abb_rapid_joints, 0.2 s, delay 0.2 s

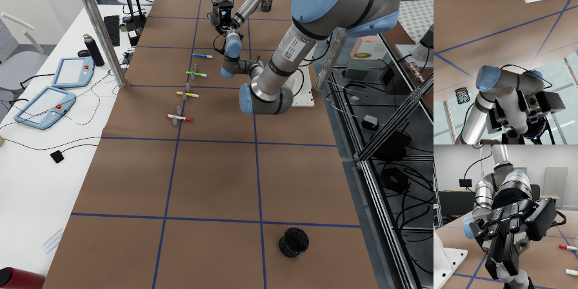R joints 40 -72 73 38 132 20, 359 -220 199, -15 95 -28, 99 16 0, 20. L joints -20 -146 -61 -187 -104 -171, 343 -230 242, 4 -97 -22, 93 -5 37, 15. Camera 383 1114 1006, 2 -57 -82, -100 -3 0
T_ROB_R: MoveAbsJ [40.2,-71.6,73.1,37.7,131.8,19.9], vmax, fine, tool0;
T_ROB_R: g_MoveTo 20.4;
T_ROB_L: MoveAbsJ [-19.9,-146.1,-61.0,-186.7,-103.6,-171.0], vmax, fine, tool0;
T_ROB_L: g_MoveTo 14.9;

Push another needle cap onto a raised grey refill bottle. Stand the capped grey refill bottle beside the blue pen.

T_ROB_R: g_MoveTo 0.0;
T_ROB_L: MoveAbsJ [-21.0,-146.8,-59.4,-187.8,-105.4,-168.0], vmax, fine, tool0;
T_ROB_L: g_MoveTo 0.1;
